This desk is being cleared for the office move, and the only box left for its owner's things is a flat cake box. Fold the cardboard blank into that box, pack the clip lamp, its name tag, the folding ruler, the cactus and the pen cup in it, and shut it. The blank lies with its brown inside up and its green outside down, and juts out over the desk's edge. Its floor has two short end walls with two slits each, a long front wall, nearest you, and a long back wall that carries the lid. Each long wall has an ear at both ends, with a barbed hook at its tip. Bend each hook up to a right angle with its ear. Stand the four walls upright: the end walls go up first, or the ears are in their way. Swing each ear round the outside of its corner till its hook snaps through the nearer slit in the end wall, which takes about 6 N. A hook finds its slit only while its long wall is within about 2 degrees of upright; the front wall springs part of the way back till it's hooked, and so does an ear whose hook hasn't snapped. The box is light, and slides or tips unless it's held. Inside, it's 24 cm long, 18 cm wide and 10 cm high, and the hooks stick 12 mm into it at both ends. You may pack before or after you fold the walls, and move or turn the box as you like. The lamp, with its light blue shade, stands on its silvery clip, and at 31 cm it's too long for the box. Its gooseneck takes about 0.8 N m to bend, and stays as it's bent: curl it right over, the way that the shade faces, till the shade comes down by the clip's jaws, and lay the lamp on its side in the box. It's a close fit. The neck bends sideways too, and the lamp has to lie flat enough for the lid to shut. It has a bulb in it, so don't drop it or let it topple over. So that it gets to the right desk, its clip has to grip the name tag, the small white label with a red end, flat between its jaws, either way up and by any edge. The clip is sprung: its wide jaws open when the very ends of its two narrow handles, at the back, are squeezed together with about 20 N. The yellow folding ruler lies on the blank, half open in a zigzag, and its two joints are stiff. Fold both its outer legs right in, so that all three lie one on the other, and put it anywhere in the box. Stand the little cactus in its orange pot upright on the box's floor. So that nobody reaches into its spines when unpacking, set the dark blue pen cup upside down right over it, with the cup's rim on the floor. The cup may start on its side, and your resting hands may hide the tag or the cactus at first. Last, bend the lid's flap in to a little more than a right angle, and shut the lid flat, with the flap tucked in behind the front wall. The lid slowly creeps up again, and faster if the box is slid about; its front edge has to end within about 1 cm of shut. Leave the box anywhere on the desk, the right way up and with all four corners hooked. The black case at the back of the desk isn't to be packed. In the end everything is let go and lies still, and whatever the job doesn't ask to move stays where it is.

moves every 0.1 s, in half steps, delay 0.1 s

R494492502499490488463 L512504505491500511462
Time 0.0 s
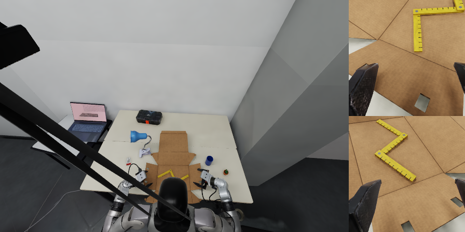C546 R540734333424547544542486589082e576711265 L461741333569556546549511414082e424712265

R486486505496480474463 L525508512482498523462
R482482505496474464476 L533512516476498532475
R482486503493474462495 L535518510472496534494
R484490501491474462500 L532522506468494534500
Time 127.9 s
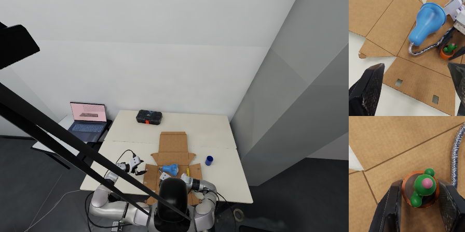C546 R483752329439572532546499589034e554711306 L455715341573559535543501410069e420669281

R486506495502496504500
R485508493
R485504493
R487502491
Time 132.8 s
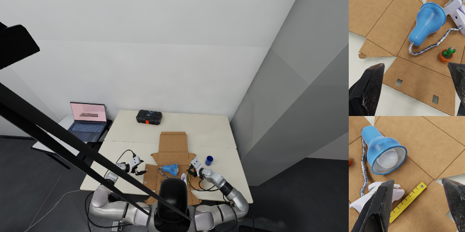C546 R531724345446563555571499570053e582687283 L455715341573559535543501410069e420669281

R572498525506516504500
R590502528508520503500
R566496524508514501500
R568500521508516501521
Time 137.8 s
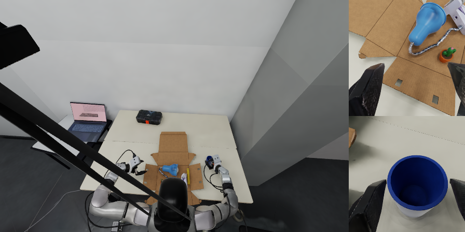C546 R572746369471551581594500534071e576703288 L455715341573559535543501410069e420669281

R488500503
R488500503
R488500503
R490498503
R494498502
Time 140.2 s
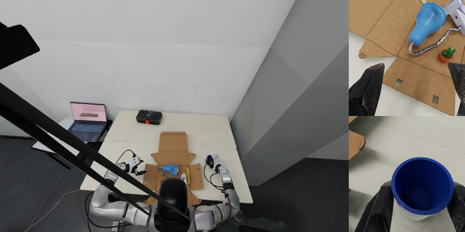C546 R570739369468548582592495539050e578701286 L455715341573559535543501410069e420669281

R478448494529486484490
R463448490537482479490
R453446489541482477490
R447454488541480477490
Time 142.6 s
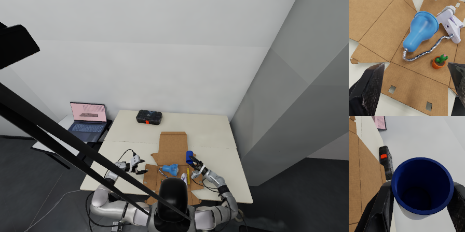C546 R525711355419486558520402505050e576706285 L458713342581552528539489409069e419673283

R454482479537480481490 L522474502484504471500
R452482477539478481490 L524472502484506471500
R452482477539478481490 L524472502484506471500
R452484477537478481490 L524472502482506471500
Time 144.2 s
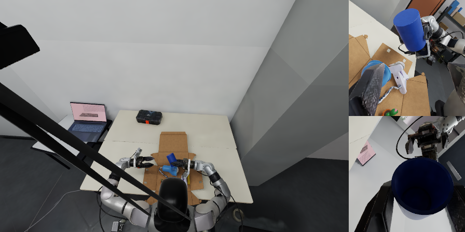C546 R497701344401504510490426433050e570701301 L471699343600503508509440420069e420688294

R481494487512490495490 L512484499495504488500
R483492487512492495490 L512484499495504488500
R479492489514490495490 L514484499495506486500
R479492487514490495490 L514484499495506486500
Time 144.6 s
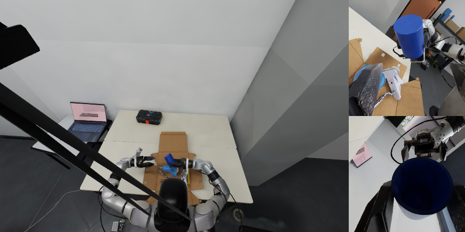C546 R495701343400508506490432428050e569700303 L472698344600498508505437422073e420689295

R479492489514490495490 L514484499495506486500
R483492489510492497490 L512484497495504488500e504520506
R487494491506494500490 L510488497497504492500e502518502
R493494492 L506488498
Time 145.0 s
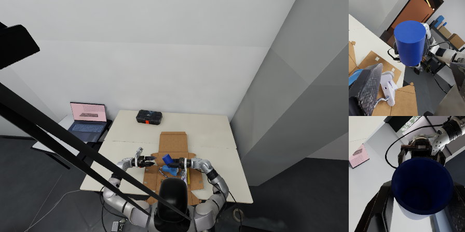C546 R492701342401511503490436424050e568699304 L473697344599492507500434425073e421691296

R496494494 L504490500
R496494494 L506492498
R496494496 L506492498
R496494496 L504494498
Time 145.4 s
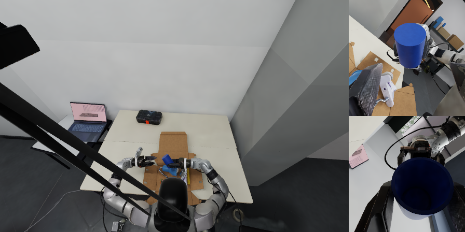C546 R492700342401511503491437423050e568699304 L474696344599492506499434425073e421692296

R498496498 L504496500
hold
hold
hold
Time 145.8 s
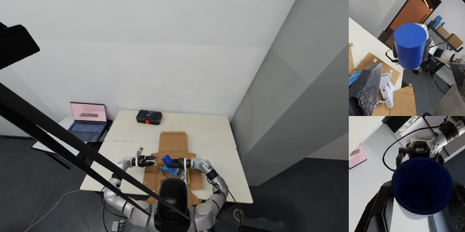C546 R492700341401511502492437423050e568699304 L474696344599492506499435424073e421692296

hold
L526498506500496496500
L551498511498494494500
L549492507497496492500
L543492507498496494500
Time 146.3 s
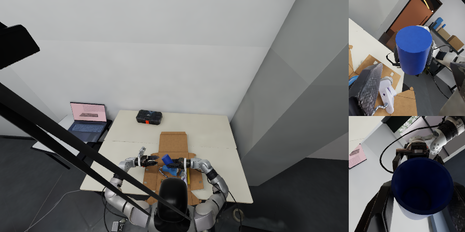C546 R492700341401510502492437423050e567699304 L480696345599490508499434425073e422694297

L539492507500496496500
L534492504e511528509
L528490502e513528507
L524494502
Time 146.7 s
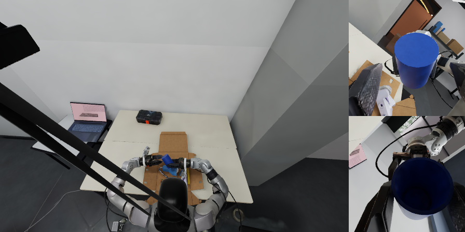C546 R492700341401510502492437423050e567699304 L486695346599487509498434425073e424697299

L522496502
L516498501
L514496499
L516494499
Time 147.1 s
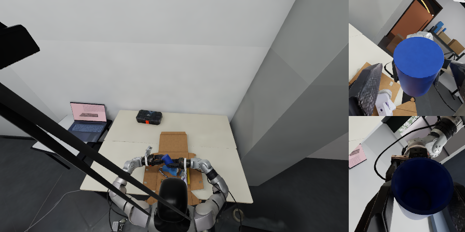C546 R492700341401510502492437423050e567699304 L489695346599489510500434425073e425699300

L518492499e513520507
L520492499e513522507
L514496499
L506502500
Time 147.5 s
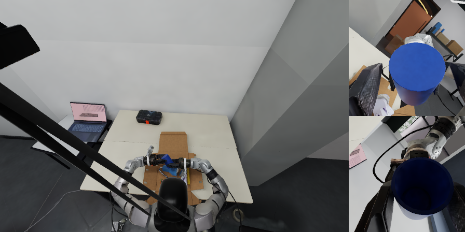C546 R492700341401510502492437423050e567699304 L492694347599488510499434425073e427701301

L504502498
L504500496
L504500496
L502500496
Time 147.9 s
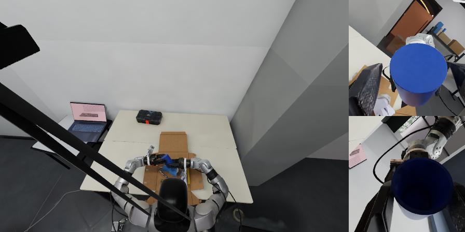C546 R492700341401510502492437423050e567699304 L492694347599489510500434425073e427702301

hold
hold
L500500498498502498460
L500500500498500498460
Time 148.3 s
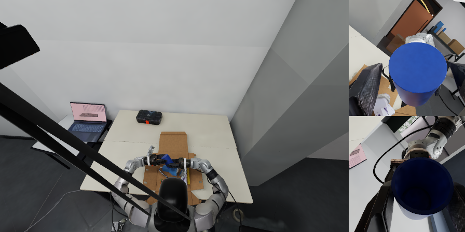C546 R492700341401510502492437423050e567699304 L492694346599489509500434425067e427702301

L500500500498500498460
L500498500500500498460
L502498500500500498460
L502498500500500498460
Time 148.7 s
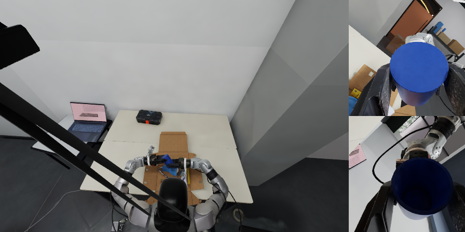C546 R492700341401510502492437423050e567699304 L492694346599489510500434425050e427702301

hold
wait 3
R500500500500500500519
R500500500500500500519
R500500500500500500517
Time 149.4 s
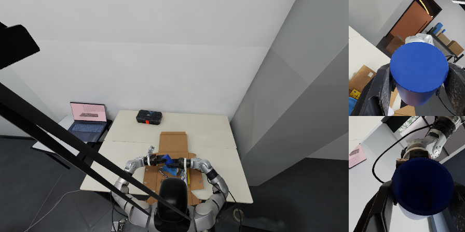C546 R492700342401510502492437423066e567699304 L493694346599487509498433425050e427702301

L496502502
L496502502
L496502502
L498502502
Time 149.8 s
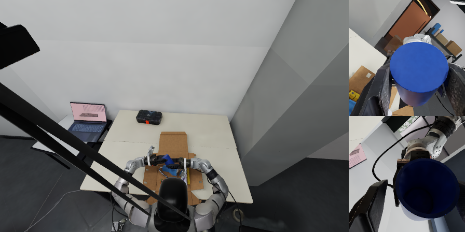C546 R492700342401510502492437423068e568699304 L492694346599487509498434425050e427702301

hold
hold
R530496498
R558494496
R554494496
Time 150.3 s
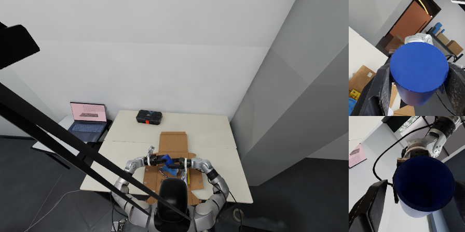C546 R495700342401510502491437423068e568698304 L492694346599488509499434425050e427702301

R540496495496498500500
R534496498492500501500
R542502501478506500500
R538502499464510502500 Le508512501
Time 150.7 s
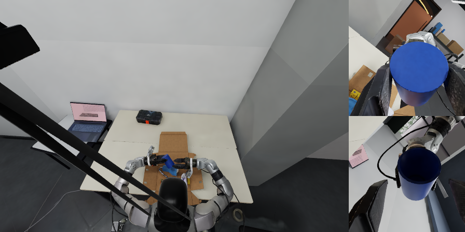C546 R503699341401512503490434425068e573695300 L492694346599488510499434425050e427702301

R536506498454512505500 L495512492511502511490e502508496
R534510500452516503500 L493526482520502523490
R530514498452516503500 L488538475526502532490
R528514498452514503500 L490536475530502532490
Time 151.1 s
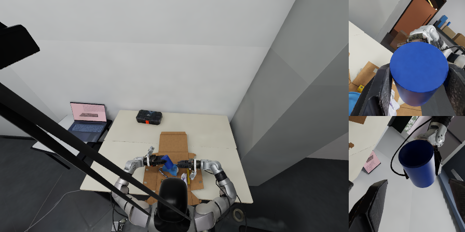C546 R508700341401511507487419442068e575694298 L491696345600496509504439421050e426703300

R524516498452514503500 L490532475532502530490
R524516498452514503500 L490532475530502530490
R522514498452514503500 L490534475530502530490
R522514498450514503500 L490532477532502530490
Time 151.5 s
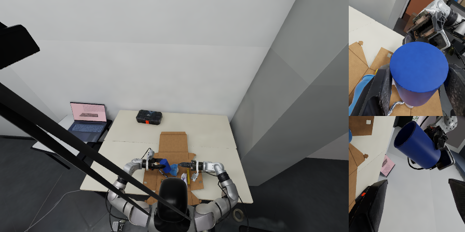C546 R512703341402513512484407466068e576693296 L489702341599513509514456411050e423700295

R522514498450514503500 L490534477532502530490
R522512498452514503500 L489532479532500532490
R522512498452514503500 L489534479532500532490
R522512498452516503500 L488536477532500532490
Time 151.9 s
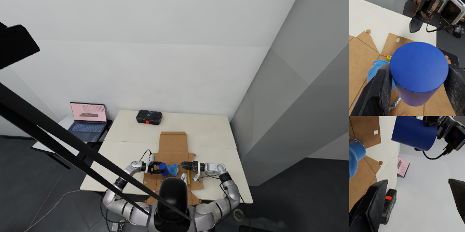C546 R515706341403517516483402497068e578691294 L487709336594532512520479404050e420697290

R522512500452516503500 L488538477532500530490
R522512500452516503500 L489538479532502532490
R520512501452516503500 L493534482526502522490
R524514502450516503500 L495534484517500515490
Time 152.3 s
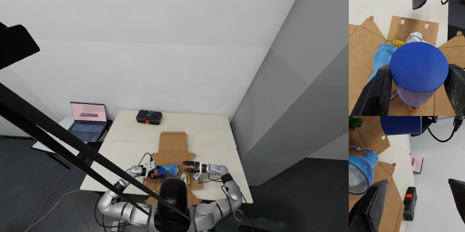C546 R519708341404521519484404525068e579688293 L485716331587545517520499402050e418695284

R522514500450516503500 L497538484508498505490
R522514500452516503500 L497542484
R520512503468514502500 L499530490
R516510501468512502500 L500518496
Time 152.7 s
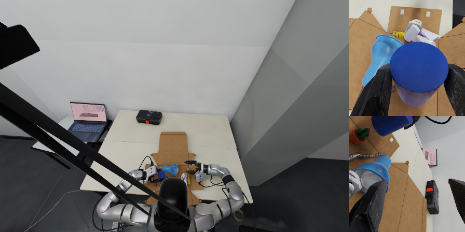C546 R522711340405525520488414549068e579686291 L485722329586546520521503402050e417696281

R520512501462514503500 L500510496
R524514502454516501500 L500510496
R524514502452518503500 L500508496
R522514502456516503500 L500508496
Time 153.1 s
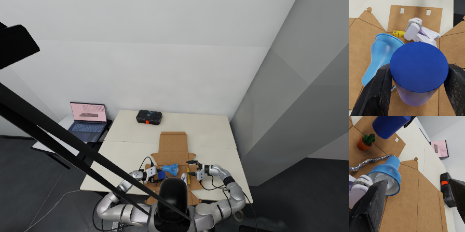C546 R524713340406529520491425565068e580684290 L485722329586546520521504402050e417696281

R522514500458516503500 L500506498
R518512501466512500500 L500504498
R520512501468512500500
R520512501466512500500
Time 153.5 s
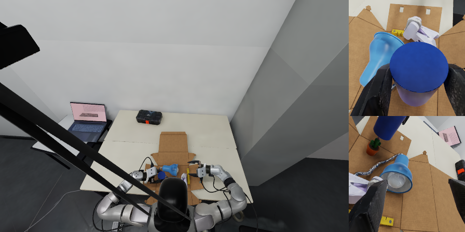C546 R526715340407532520496441581068e580683289 L485723329586547520521503402050e417696280

R520512501468512500500
R514508503480510501500
R510506501490506501500
R508504501
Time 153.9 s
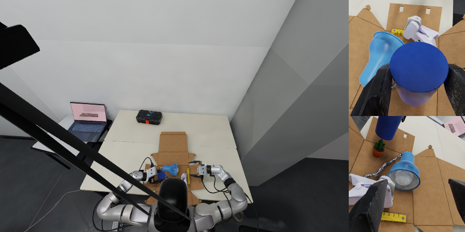C546 R528716339408534519501453588068e581682289 L485723328586547520521503402050e417696280

R508504501
R508504501
R508504501
R508502501
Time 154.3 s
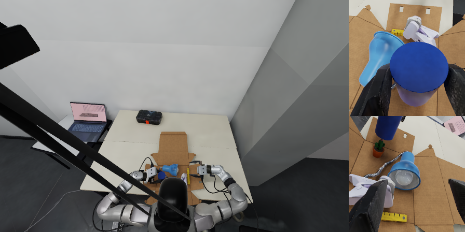C546 R528716339408535519501454589068e581682288 L485723328586547520521503402050e417696280

R506502500
R504502500
hold
hold
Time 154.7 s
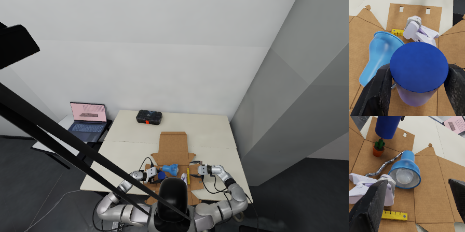C546 R529716339408535519501454589068e581682288 L485723328586547520521503402050e417697280

hold
L500514498
L500528498
L500540496
L500542498
L500542496
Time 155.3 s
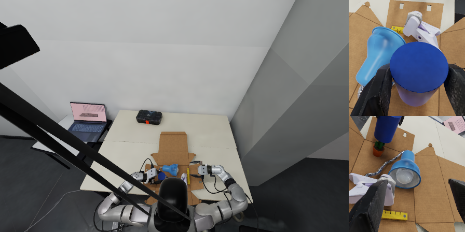C546 R529716339408535519501454589068e581682288 L485728328586546520522503402050e418700279

L500542498
L500540496
L500540496
L502536496
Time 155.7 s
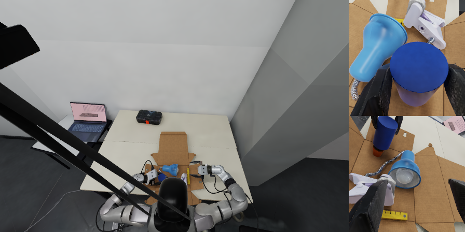C546 R529716339408535519501454589068e581682288 L485735329586546521522503403050e419704279

L502536494
L502530494
L498532496
L504520496
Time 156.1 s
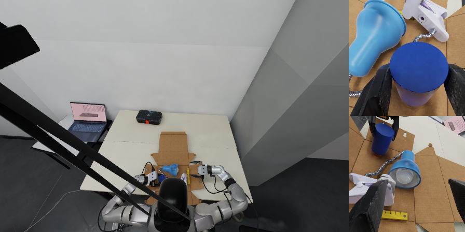C546 R529716339408535519501454589068e581682288 L485739329586547521522503402050e420706279

L504520496
L504518496
L504516496
L504512496
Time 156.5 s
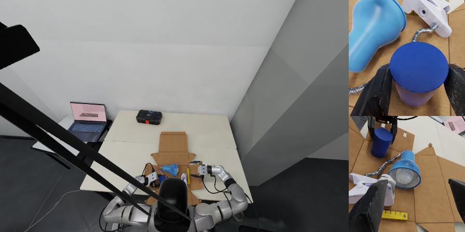C546 R529716339408535519501454589068e581682288 L484743329586547521523503403050e421708278

L504508498
L502506496
L502504496
L502504494
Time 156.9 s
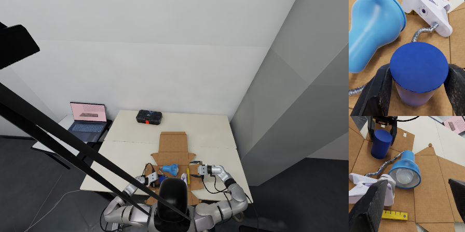C546 R529716339408535519501454589068e581682288 L485743329586546521522504402050e422709278

L502506494
L502504494
L502504494
L502504496
L500504498
L500504498
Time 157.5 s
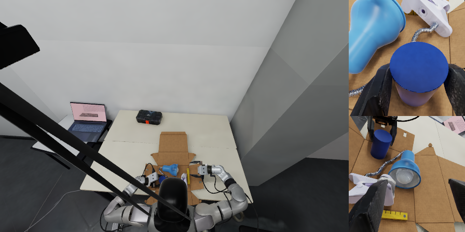C546 R529716339408535519501454589068e581682288 L485743329586546521521504402050e422709279

L498504498
L498504498
L500504498
L498504498
L498504498
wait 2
L498504498
R507508514494516500460 L500502498498500500517
R514516525488530501460 L500502498498500500517
